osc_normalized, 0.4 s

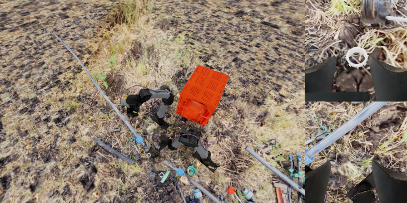R 230 -389 304, 44 -38 -81, -64 -77 1, 68. L 309 -102 9, 96 -21 -19, -21 -98 2, 54. Camera 557 176 1324, -42 -42 -81, -71 70 0

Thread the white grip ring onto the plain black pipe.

[0.000, 0.000, 0.000, 0.000, 0.000, 0.000, -0.57, 0.021, -0.004, -0.036, 0.000, 0.000, 0.000, -0.23]
